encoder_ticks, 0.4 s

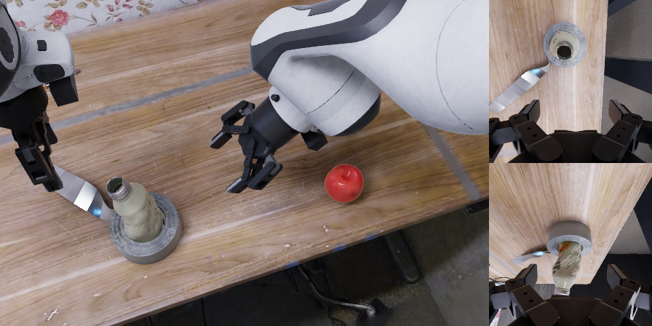R joints -4 1 14 -143 65 130 5, 443 -47 177, 0 70 -71, -100 0 0, 85. L joints -9 -5 4 -123 -1 108 40, 471 200 291, -18 -1 -98, -98 1 18, 85. Camera 53 57 891, 47 -17 -87, -34 -94 0
2006,2057,2203,421,2788,3529,2102,85,1942,1991,2090,647,2037,3276,2507,85

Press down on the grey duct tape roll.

2006,2065,2204,425,2789,3530,2100,85,1942,1985,2091,641,2037,3279,2503,85
